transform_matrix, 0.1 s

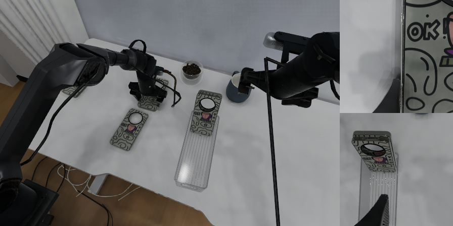R 386 -138 314, 36 18 -92, 15 -98 -13, 98. L 475 210 15, 4 1 -100, 3 -100 0, 80. Camera 19 -41 713, 51 19 -84, 34 -94 0
right matrix: 0.921 0.147 0.361 0.386 0.087 -0.980 0.177 -0.138 0.380 -0.132 -0.915 0.314; gripper: 0.098
left matrix: 0.999 0.034 0.042 0.475 0.034 -0.999 0.006 0.210 0.042 -0.005 -0.999 0.015; gripper: 0.080

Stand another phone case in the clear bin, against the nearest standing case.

right matrix: 0.954 -0.124 0.272 0.401 -0.217 -0.913 0.344 -0.052 0.205 -0.388 -0.899 0.327
left matrix: 0.999 0.006 0.042 0.465 0.004 -0.999 0.042 0.215 0.042 -0.042 -0.998 0.059; gripper: 0.070
